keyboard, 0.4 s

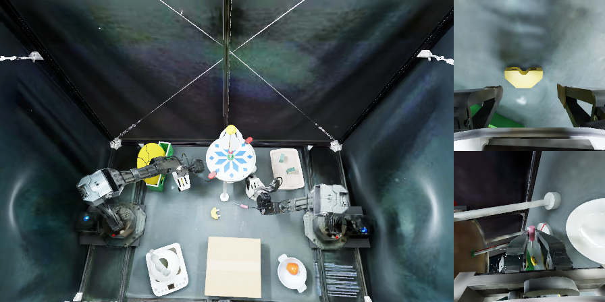R 104 1163 430, -31 38 87, 20 92 -33, 12. L -209 1195 401, -1 100 -3, 38 -2 -92, 66. Camera 1250, 1 90 43, 100 -1 0

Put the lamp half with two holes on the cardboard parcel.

R> d2 r2 w3 e1 j1 x12
